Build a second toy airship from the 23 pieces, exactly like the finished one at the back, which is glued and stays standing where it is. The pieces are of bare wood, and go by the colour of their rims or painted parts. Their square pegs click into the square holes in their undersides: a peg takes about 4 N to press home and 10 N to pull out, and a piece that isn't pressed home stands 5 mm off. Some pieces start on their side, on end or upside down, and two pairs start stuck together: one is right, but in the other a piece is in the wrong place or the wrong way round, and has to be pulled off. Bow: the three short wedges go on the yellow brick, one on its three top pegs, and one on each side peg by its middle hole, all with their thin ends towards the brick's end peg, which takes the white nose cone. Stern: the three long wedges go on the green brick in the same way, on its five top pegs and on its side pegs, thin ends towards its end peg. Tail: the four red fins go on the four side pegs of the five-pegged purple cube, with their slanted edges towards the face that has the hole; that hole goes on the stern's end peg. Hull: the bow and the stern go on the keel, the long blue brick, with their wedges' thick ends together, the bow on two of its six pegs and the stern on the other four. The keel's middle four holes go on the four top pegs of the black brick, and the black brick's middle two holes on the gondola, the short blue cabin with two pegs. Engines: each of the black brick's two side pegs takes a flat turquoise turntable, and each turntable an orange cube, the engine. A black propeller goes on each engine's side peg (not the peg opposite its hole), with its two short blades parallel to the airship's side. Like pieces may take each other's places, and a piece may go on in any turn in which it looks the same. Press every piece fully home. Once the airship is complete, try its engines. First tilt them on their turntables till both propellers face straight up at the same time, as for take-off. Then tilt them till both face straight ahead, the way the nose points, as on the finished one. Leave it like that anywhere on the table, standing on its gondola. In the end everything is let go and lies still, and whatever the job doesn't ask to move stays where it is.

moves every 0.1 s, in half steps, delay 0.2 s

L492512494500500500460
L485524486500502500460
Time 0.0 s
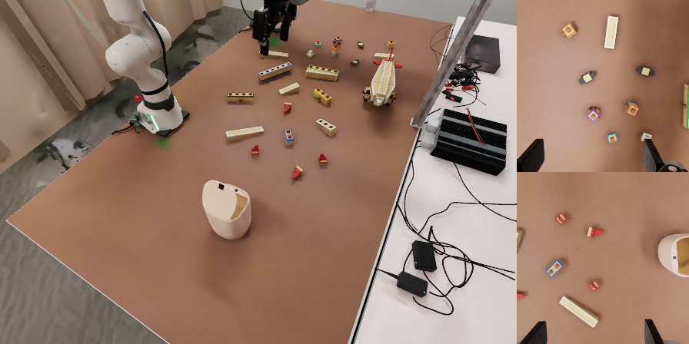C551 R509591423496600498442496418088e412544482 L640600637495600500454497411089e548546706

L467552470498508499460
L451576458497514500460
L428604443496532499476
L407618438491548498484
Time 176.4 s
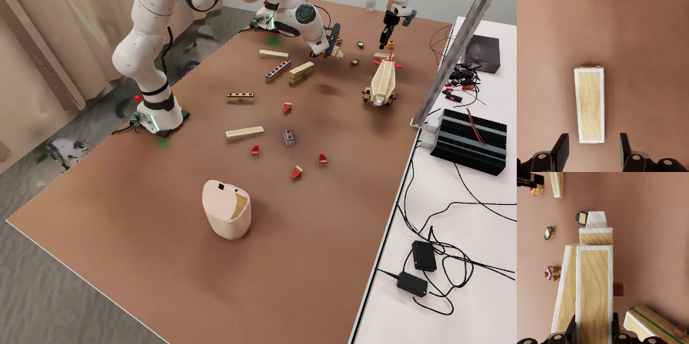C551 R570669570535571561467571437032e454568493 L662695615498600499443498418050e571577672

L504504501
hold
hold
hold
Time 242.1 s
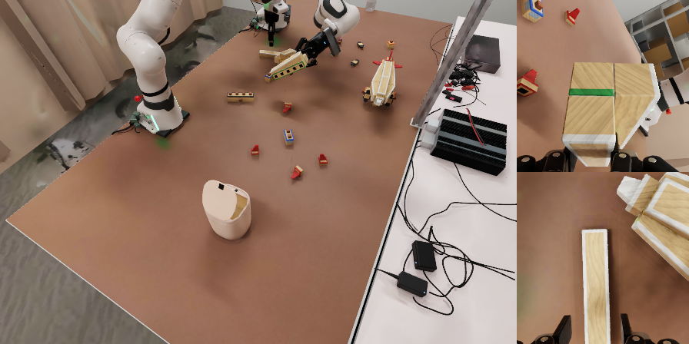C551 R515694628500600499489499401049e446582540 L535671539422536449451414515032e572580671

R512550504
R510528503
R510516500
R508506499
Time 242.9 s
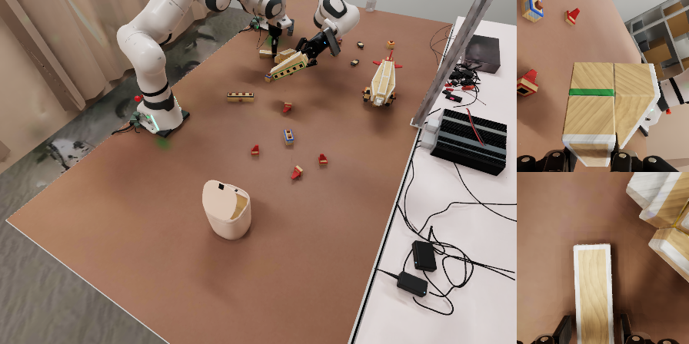C551 R518709628499600501489501401049e451592543 L535671539422536449451414515032e572580671

R507500498
R507502498
R504502498
hold
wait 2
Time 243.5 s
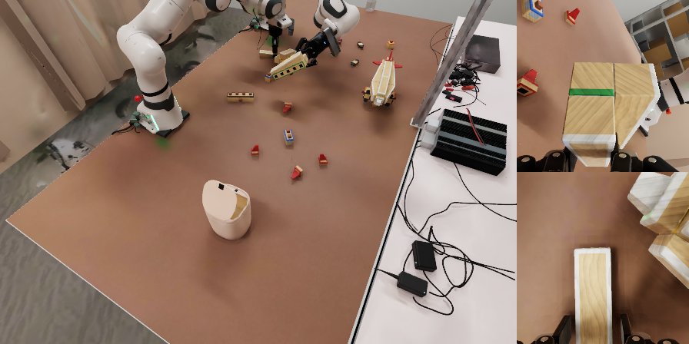C551 R519709628500600500491500400049e450592543 L535671539422536449451414515032e572580671

hold
hold
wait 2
R500500500500502500460
R500500500500502500460
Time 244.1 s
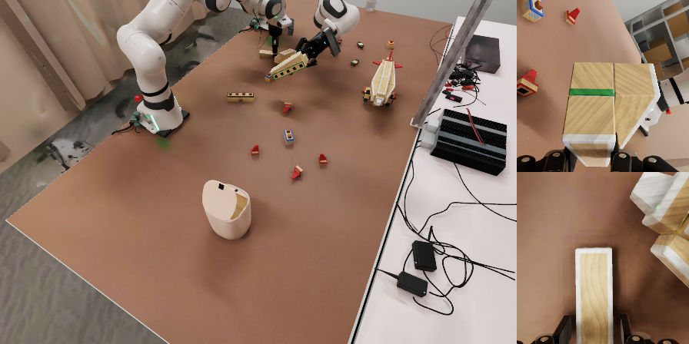C551 R519709628500600500491500400049e451593543 L535671539422536449451414515032e572580671

R500500500500502500460
R500500500500502500468
R500500500500502500468
R500500500500502500468
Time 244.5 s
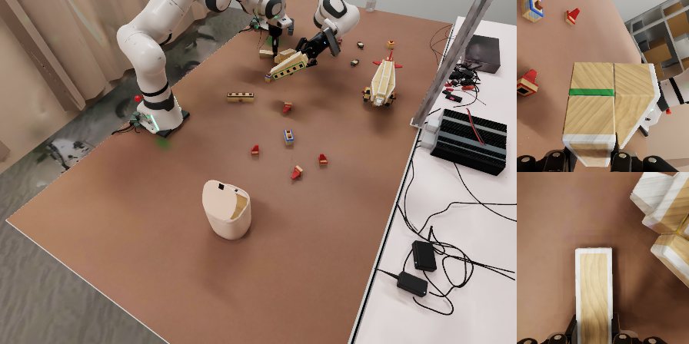C551 R519709628500600500491500400032e451593543 L535671539422536449451414515032e572580671

hold
hold
hold
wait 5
R500482500
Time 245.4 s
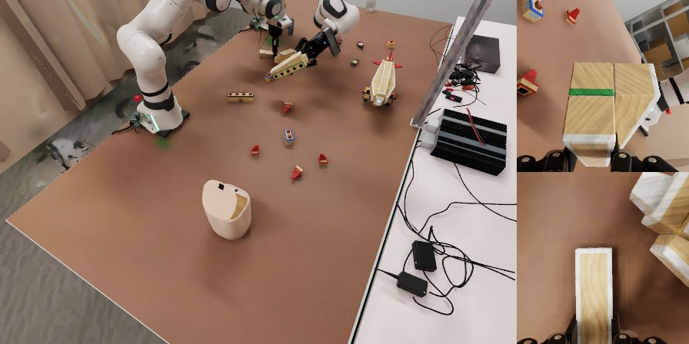C551 R519709628500600500491500400032e451593543 L535671539422536449451414515032e572580671

R500466497
R499424494
R496386489
R492344461504502505490
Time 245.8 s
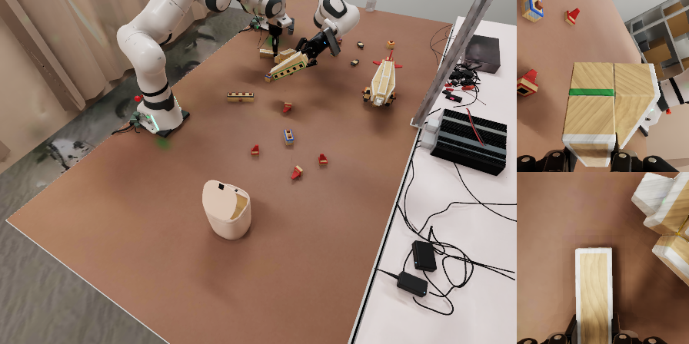C551 R520707629501600500490501400032e450592542 L535671539422536449451414515032e572580671

R487318438508504506490
R480314403514508511490
R469322374521510516490
R459338352524510518490
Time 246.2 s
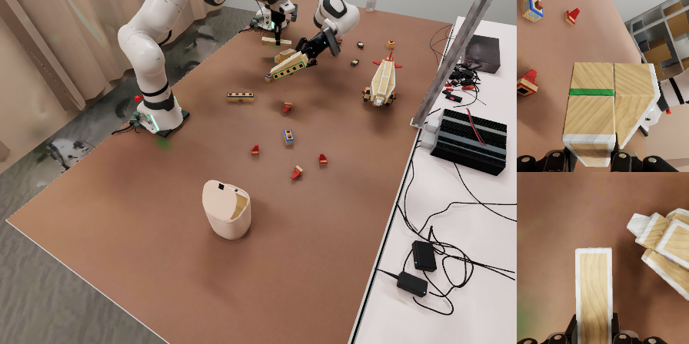C551 R523688628502600505487505401032e449583537 L535671539422536449451414515032e572580671

R454350341525508516490
R451362336526508515490
R451370336526508515490
R449378334526510515490
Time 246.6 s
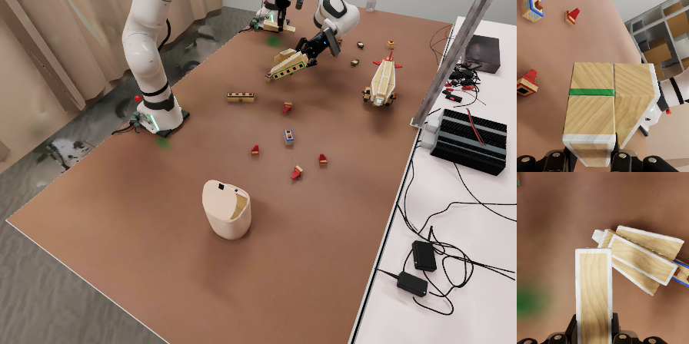C551 R525662611496598518479517404032e442564521 L535671539422536449451414515032e572580671

R452382334526510515490
R454386335529510514490
R455388336529510514490
R458392336531510516490 L502492511
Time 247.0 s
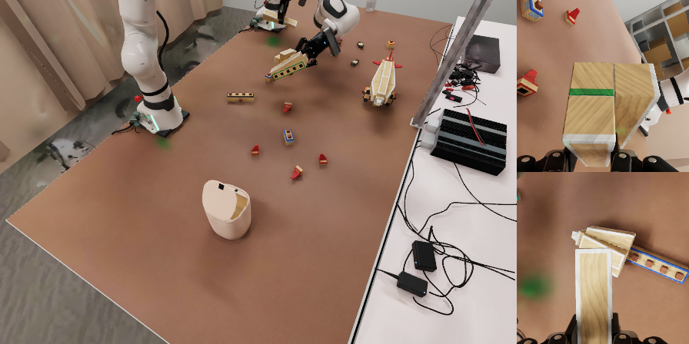C551 R524643588491594532470528409032e430551507 L535671539422536449451414515032e572580671

R460396337532510514490 L503484522500500497490
R464402338536510515490 L508466549494500488490
R466408339538512516490 L509452574486500479490
R466432339540512517490 L508442596476500459490
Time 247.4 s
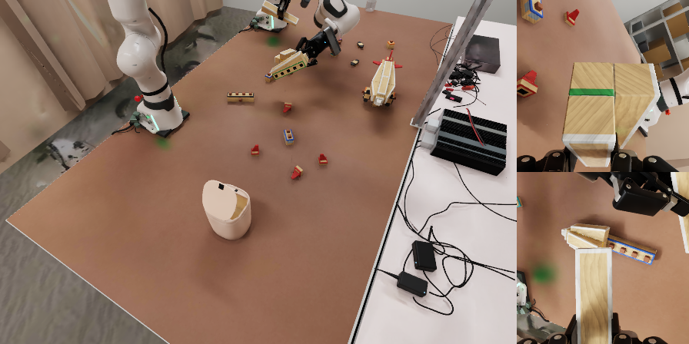C551 R522627562486588545461537415032e419546499 L536670540422535448451414515032e572579672

R466454339542512517490 L507438608466498445490
R466508399536508512490 L501444608463498432490
R467554458528504506490 L496450609464498425490
R468566519520500503490 L492458604466500422490
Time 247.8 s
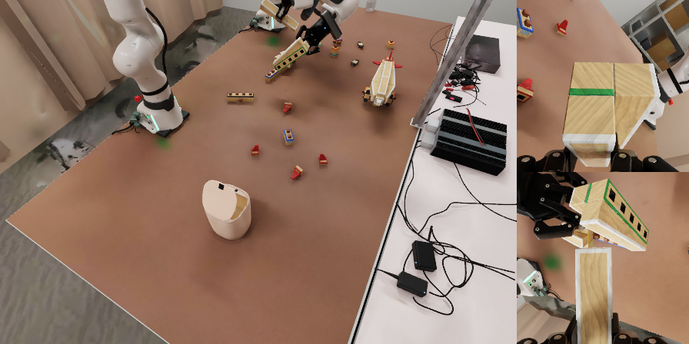C551 R520619535481579559450544425032e416544493 L537661549427539444439426528032e568567681

R472558551516498499490 L493460600468502419490
R482534551514498495490 L493460592470504417490
R486514542510500493490 L495456586472506417490
R491498528510500493490 L492452577474506415490
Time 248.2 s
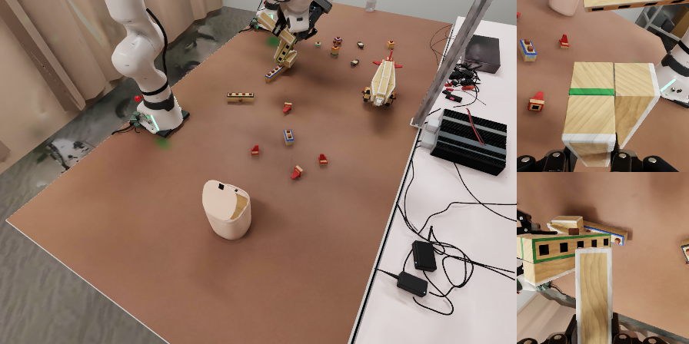C551 R516629532478574563447546428032e417545492 L534653561441551437419458542032e549551694

R493490520510502493490 L491448568475508414490
R494488515510502493490 L482444557478510413490
R493488512510502493490 L474442545478512413490
R493488512510502493490 L466440529479514414490
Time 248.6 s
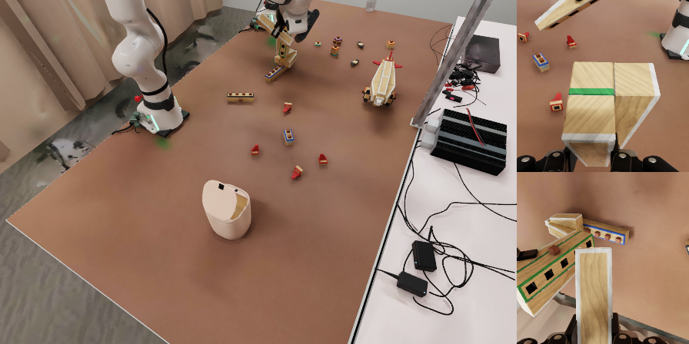C551 R515631535478574563448546428032e417545492 L531649571459563434414497551032e522543704

R493488512510502493490 L461442516481514416490
R491490508508500493490 L460446497484516418490
R490492503505500494490 L459450484488520419490
R492492501 L461458468494522418490
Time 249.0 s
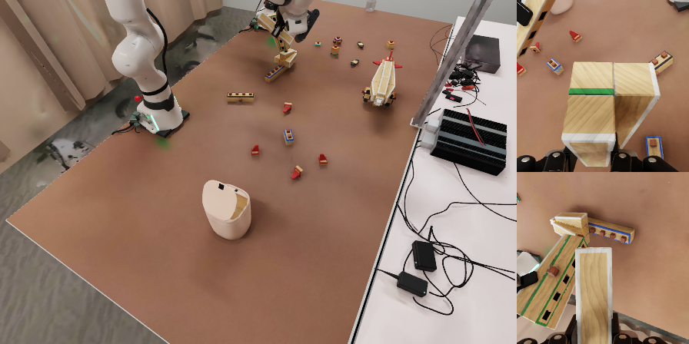C551 R516631536479572566448548430032e417545492 L524644575481571432426535557032e500545714

R494494501 L464458451497522420490
R497496500 L465460424500520427490
L466460402501518428490
L476462399499510444490
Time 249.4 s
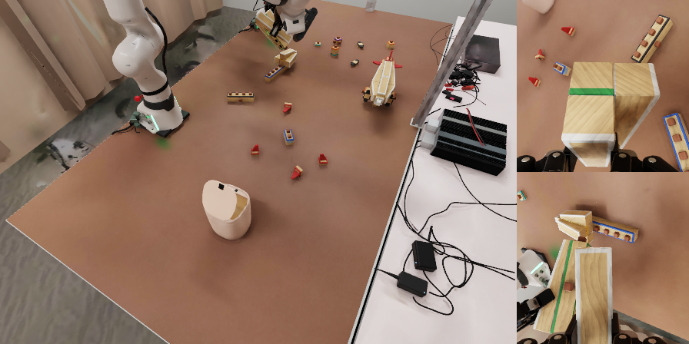C551 R515630536481572567449551431032e415544493 L515643572502574433454560566032e488550715

R504504501 L479466404497504460490
R504504501 L491460426496502475490
R504502501 L497450440494500485490
R504502501 L500442453492500491490
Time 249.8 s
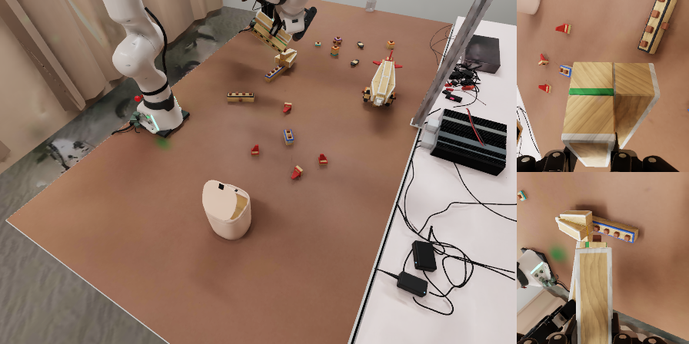C551 R514629536481572567449551431032e414544493 L510643561515575435475566571032e475559708

R504502501 L500440460491500496490
R504502501 L497446468491500496490
R504502501 L495450474492500497490
R504502501 L492454477492500497490
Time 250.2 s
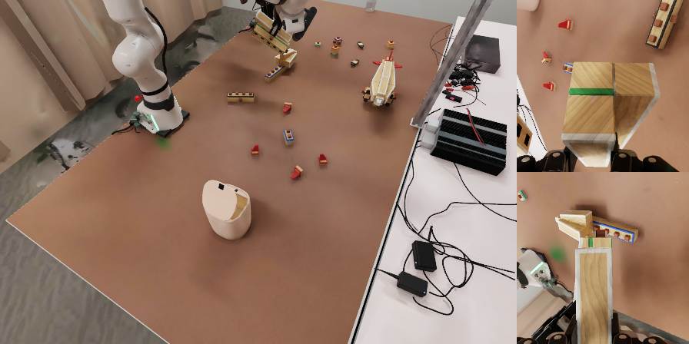C551 R514629536481572567449551431032e414544493 L511642557518574436477567571032e471563705

R504502501 L492454477492500497490
L494454478491500496490
L495454476491500496490
R504498501 L497458480492500497490
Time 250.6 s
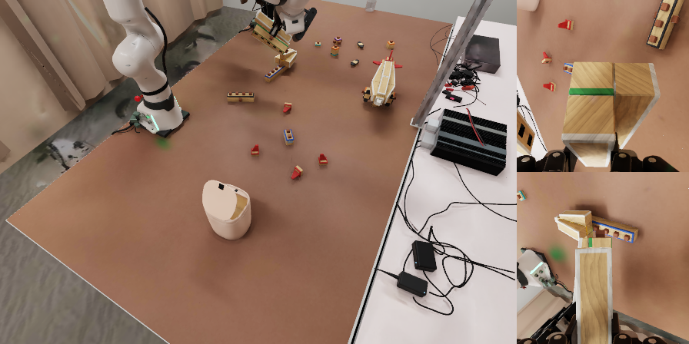C551 R514630536481572567449551431032e414544493 L510642556518574436477567571032e471563705

R504496501 L502468487495500496490
R503496500 L504482495
L503494502
L501502506
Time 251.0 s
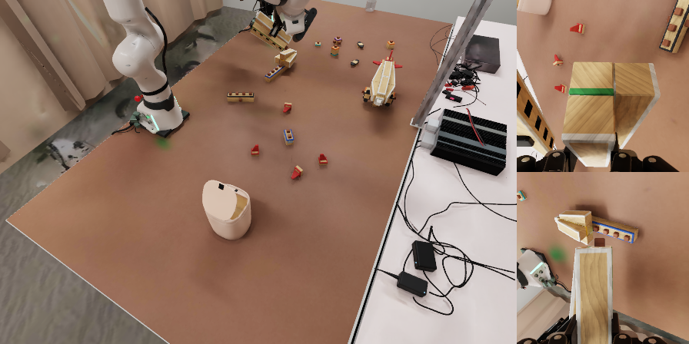C551 R515630536481572567449551431032e414544493 L510636553518572433479569569032e470564705

L499504504
L498504506
L499502504
L499502504
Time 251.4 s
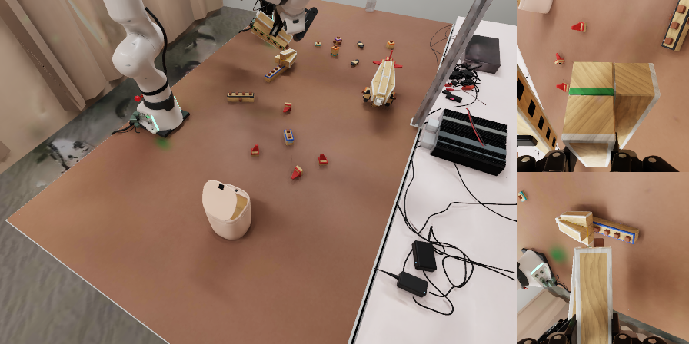C551 R515630536481572567449551431032e415544493 L510636553519572433479570569032e470564705

L499502504
L499502504
L499502504
L499502504
R495502504 L499502504
R491504508 L499504504
R491510516 L500504503
R489518522
R489522522
R489526522
R491524516
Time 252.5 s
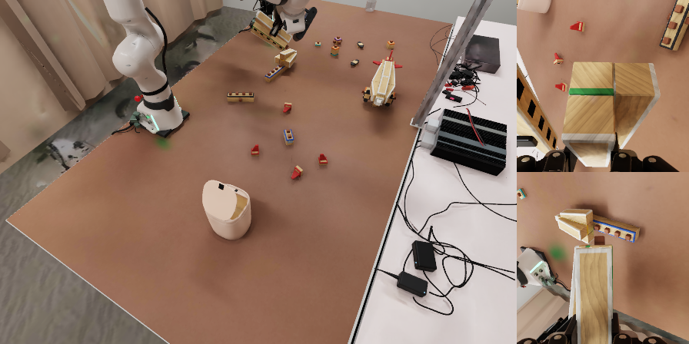C551 R514630538480572567450551430032e415544493 L510636554519572433479569569032e470564705

R492522514
R492518511
R493518510
R494516508
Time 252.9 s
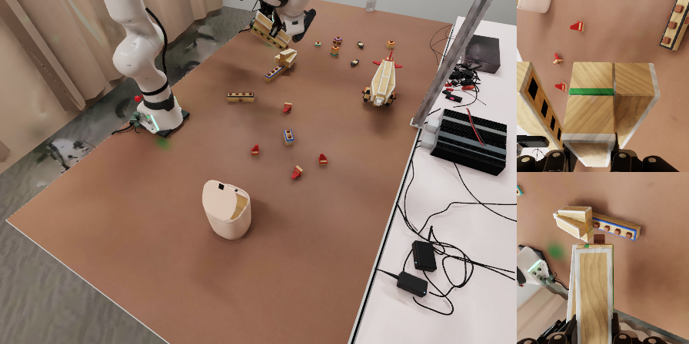C551 R514632540479571567450551430032e416544493 L510636554519572433479569569032e470564705

R494516508
R494514508
R492514507
R494514505
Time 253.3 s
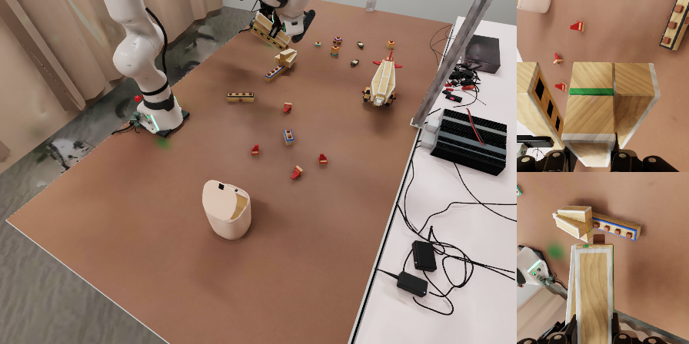C551 R513633541479571567450551430032e416544493 L510636554519572433479569569032e470564705

R494514505
R494514505
R494514505
R494514505
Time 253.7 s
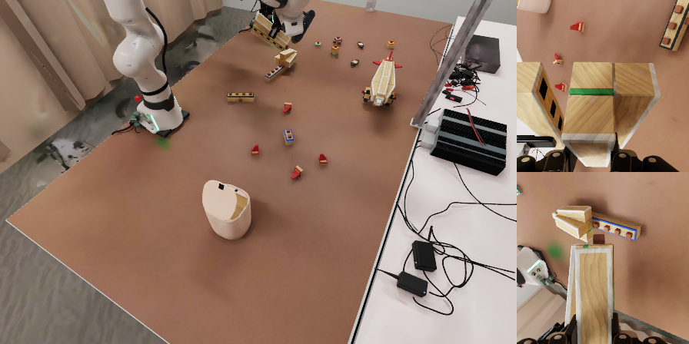C551 R513634541479571567449551430032e416544493 L510636554519572433479569569032e470564705

R494512505
R495512506
R494510505
R493506502
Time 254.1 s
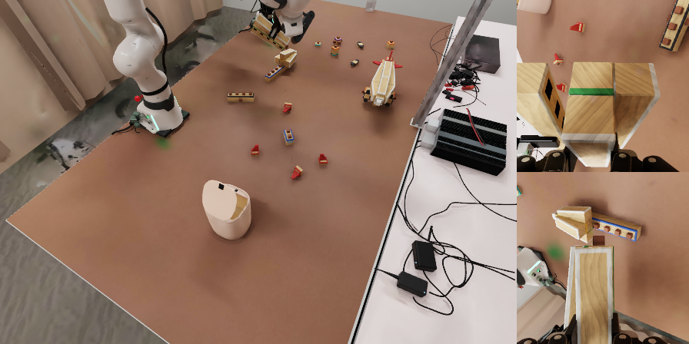C551 R513635542479571567449551430032e416544494 L510636554519572433478569569032e470564705

R494502501
R494500501
R494500501
R493500502
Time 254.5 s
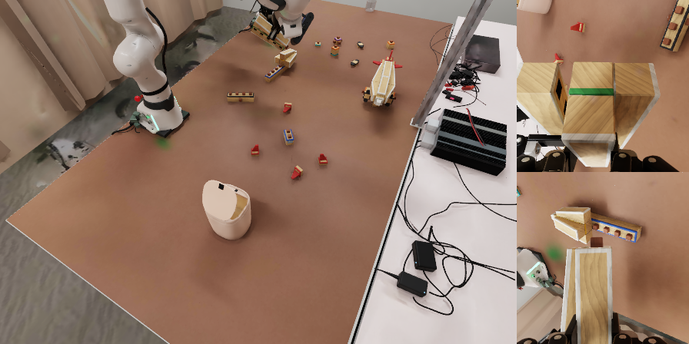C551 R513636542480571567449551431032e416544494 L510636554519572433479569569032e470564705

R493498502
R495500504
R494502505
R494502505
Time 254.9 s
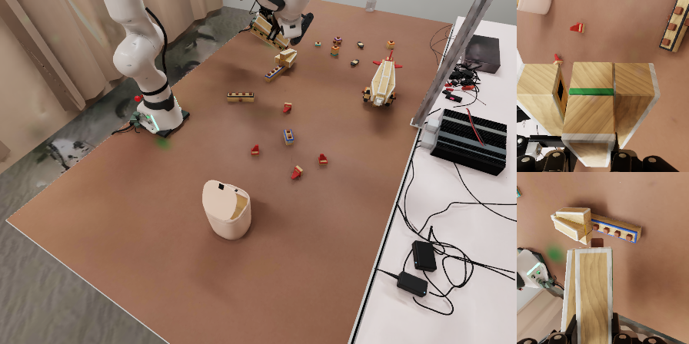C551 R513636543480572567449551431032e415544494 L510636554519572433479569569032e470564705

R494502505
R494500505
R494500505 L501496498
R495500504 L501496498
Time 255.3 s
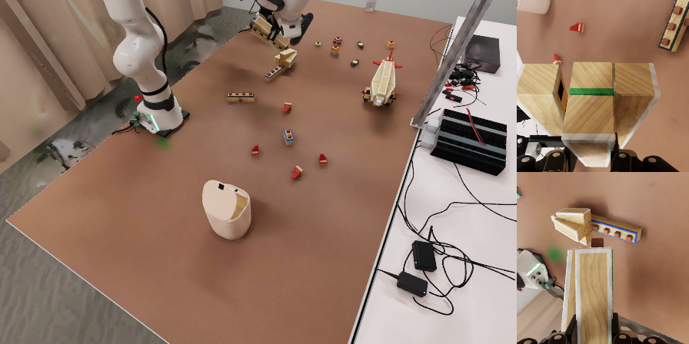C551 R513637543481572567449551431032e415544494 L510637554519572433479569569032e470564705

R495500504 L501496498
L501496498
hold
hold
R500496497
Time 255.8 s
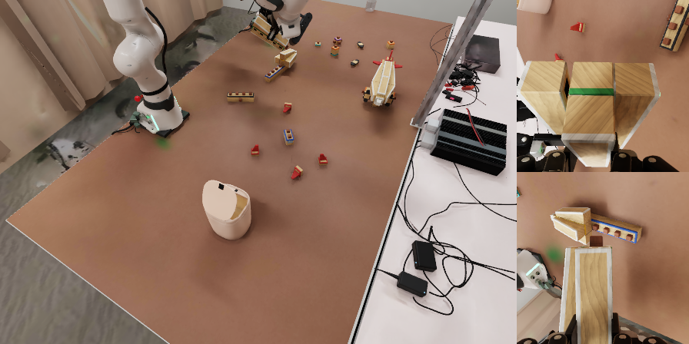C551 R512637544481572567449551430032e414544494 L510636554519572433479570569032e470564705

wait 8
R494510508
R491520516502502504490
R486532522504502505490
R483540530505500506490
R484548535508500506490 L504498498
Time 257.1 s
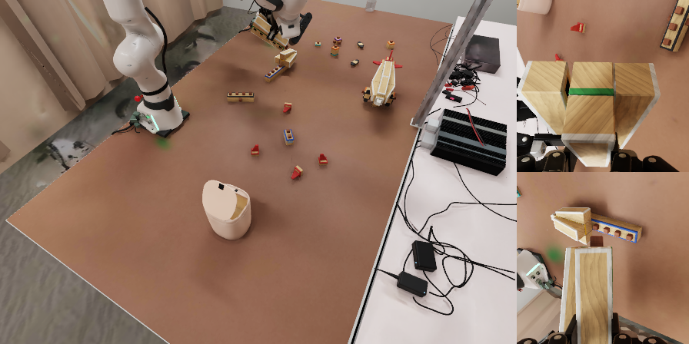C551 R512637544481572567449551431032e414544494 L510636554519572433479569569032e470564705

R483554540508498506490 L508494496
R482560544508498506490 L511492496
R480564547508496506490 L511490496
R480558543505496506490 L512484491494498498490
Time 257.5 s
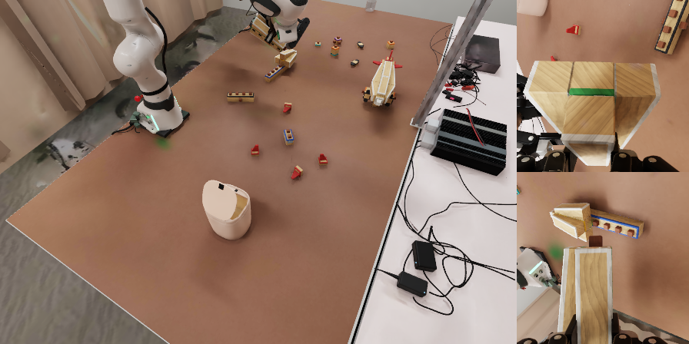C551 R510640545481569570446552434032e415544494 L509638554517574435479568570032e470564705

R483552540504494505490 L511480488492498497490
R484546535502494504490 L512474487490498497490
R484542535500494503490 L512472484490498497490
R494518518494494501490 L512470484490498497490
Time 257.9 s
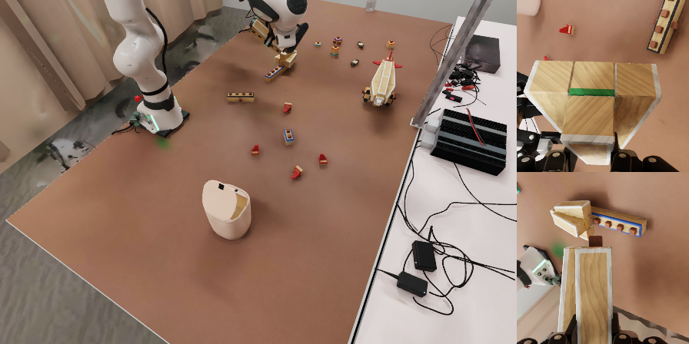C551 R510642547481566572445554436032e416544494 L508640556517575436478566572032e470563705

R503492502490494497490 L513470482488498496490
R512470487485494494490 L513470482488498496490
R519452474480494493490 L512472484491498496490
R519450472479494494490 L507480488494498498490
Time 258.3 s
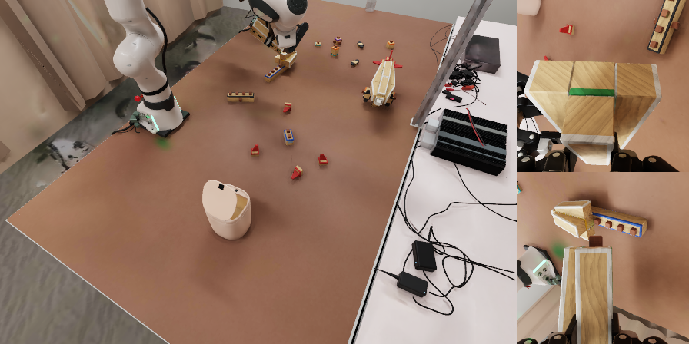C551 R510642546481567572446554436032e416544494 L509639555517574435478567571032e470563705

R514456471482496497490 L502494494
R511472478487496498490 L497508500
R508486483490498500490 L495520506
R502504494495498504490 L496526509
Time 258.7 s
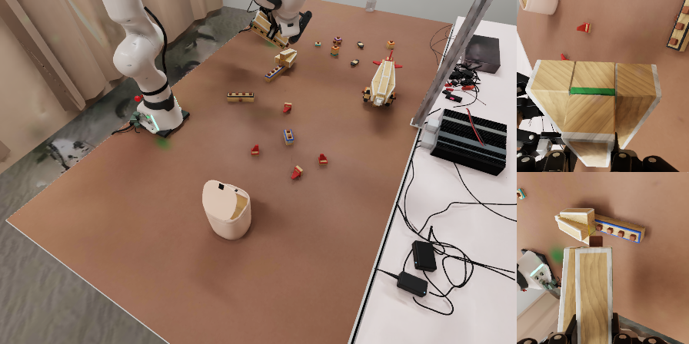C551 R512635544483572567449552431032e413543494 L510633553519570431479571567032e471563705

R498516503498498506490 L496526509
R498516503496498505490 L496526509
R500514503 L498524509
R504506501 L502518507
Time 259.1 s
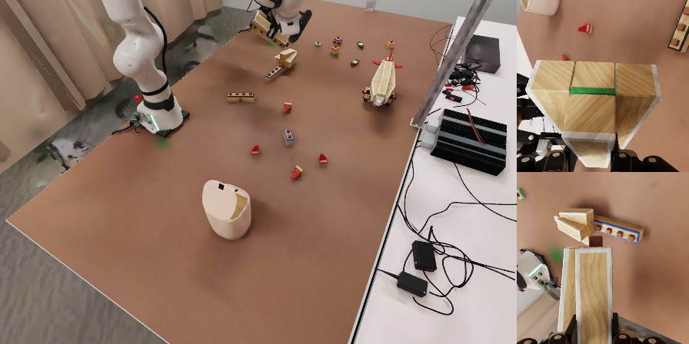C551 R512635543482572567449551431032e413543494 L510633553519570431479571567032e471563705

R507502500 L505512506
R507498500 L505510506
R508498499 L505508506
R508496499 L505508506
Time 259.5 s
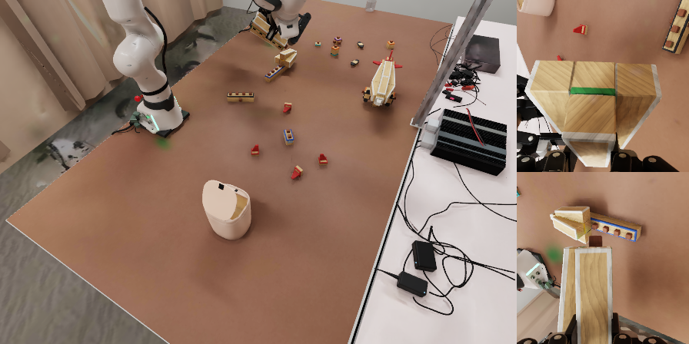C551 R511637544481572567449551431032e413543494 L509635553518571432479570568032e471563705

R507496500 L504506505
R506496499 L504506505
R506496499 L504506505
R506496499 L504506505
R506496499 L504506505
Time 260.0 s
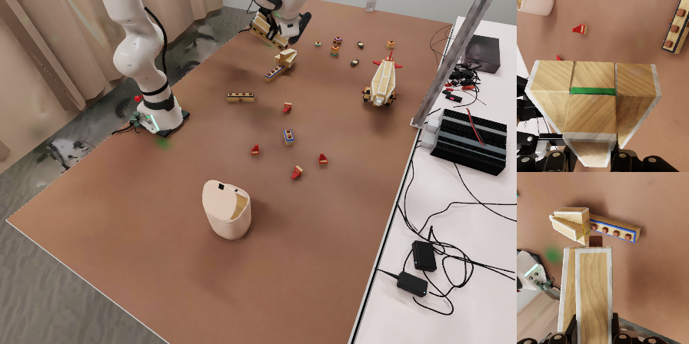C551 R511637544481573566449550430032e413544494 L509635553518572433478570568032e471563705

R503496500 L502506504
L501506506
L499506504
L498506506
